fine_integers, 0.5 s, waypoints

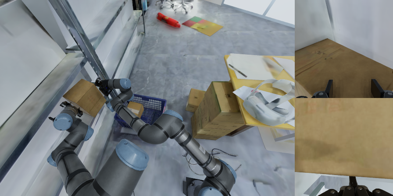R 593 573 644, 9 96 -26, 7 26 96, 0. L 376 641 653, 56 55 -62, 18 64 74, 62. Camera 83 -4 1328, 52 16 -84, 16 -98 -8
59283,57320,64425,1721,24681,18902,11,37607,64096,65307,5570,24035,10182,6166

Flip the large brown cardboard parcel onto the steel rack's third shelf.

59022,57405,65013,1643,24634,18946,3,37669,64055,65410,5527,23963,10266,6160
